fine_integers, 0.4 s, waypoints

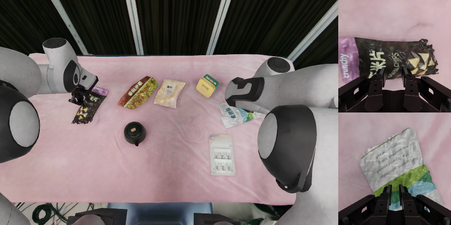R 556 -375 30, 4 -5 -100, -100 7 -5, 14. L 537 365 39, -14 5 -99, -94 30 15, 28. Camera 155 -34 851, 39 1 -92, 5 -100 1
55600,-37479,3021,21374,-22967,1058,1407,53729,36504,3905,18010,-24631,-1981,2788

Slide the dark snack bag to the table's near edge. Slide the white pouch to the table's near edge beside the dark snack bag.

52710,-30092,1142,20291,-23732,844,1422,47031,36143,3094,17202,-24989,-2229,2840
